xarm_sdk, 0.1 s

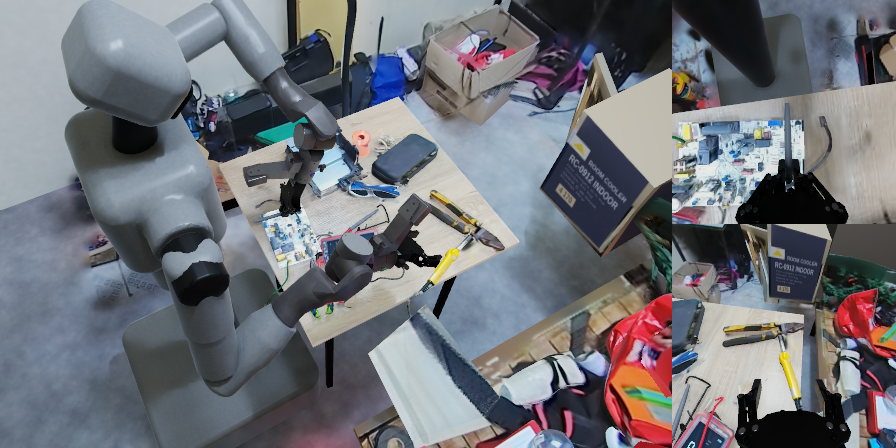R 475 -247 150, 82 8 -57, 12 -99 4, 70. L 267 73 19, -37 5 -93, 13 99 0, 9. Camera -4 -684 1177, 27 48 -84, 88 -48 1
right.set_servo_cartesian([474.5, -247.2, 150.0, 176.2, -55.4, 10.2])
right.set_gripper_position(850)
left.set_servo_cartesian([266.7, 73.1, 18.7, 179.9, -21.9, 172.6])
left.set_gripper_position(108)

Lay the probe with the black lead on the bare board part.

left.set_servo_cartesian([266.7, 73.1, 18.8, 179.9, -22.0, 172.5])
left.set_gripper_position(290)
